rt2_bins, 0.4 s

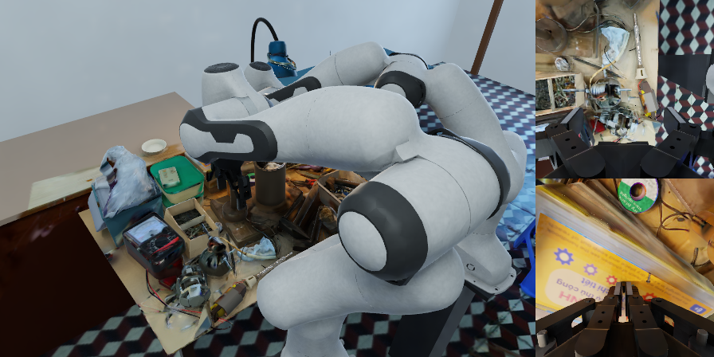R 730 66 150, 26 22 -94, -62 79 1, 4. L 327 298 304, 1 -1 -100, -100 0 -1, 85. Camera -318 644 931, 64 -45 -62, -57 -82 0

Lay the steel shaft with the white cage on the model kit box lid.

0 128 128 129 128 128 128 187 128 128 128 128 128 128 0
